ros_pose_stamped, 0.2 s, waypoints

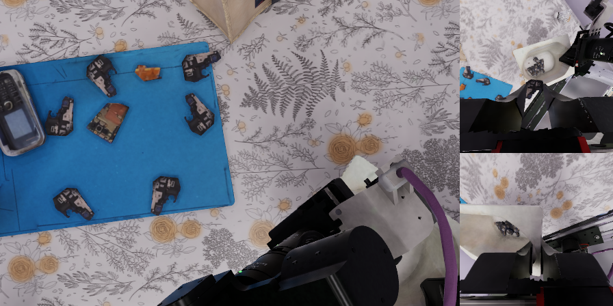R 134 -271 130, 41 1 -91, -55 -79 -26, 12. L 213 -116 256, 24 -60 -76, -78 -59 21, 37. Camera 307 1 849, -1 -1 -100, 0 -100 1
right_pose: {position: {x: 0.1343, y: -0.2709, z: 0.1304}, orientation: {x: -0.926, y: 0.314, z: -0.198, w: 0.072}}
right_gripper: {position: 0.0115}
left_pose: {position: {x: 0.2126, y: -0.1162, z: 0.2559}, orientation: {x: 0.855, y: -0.387, z: 0.250, w: 0.237}}
left_gripper: {position: 0.0368}

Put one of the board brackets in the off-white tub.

right_pose: {position: {x: 0.1342, y: -0.2709, z: 0.1306}, orientation: {x: -0.926, y: 0.314, z: -0.198, w: 0.072}}
right_gripper: {position: 0.0000}
left_pose: {position: {x: 0.2039, y: -0.1805, z: 0.2112}, orientation: {x: 0.877, y: -0.305, z: 0.234, w: 0.289}}
left_gripper: {position: 0.0000}
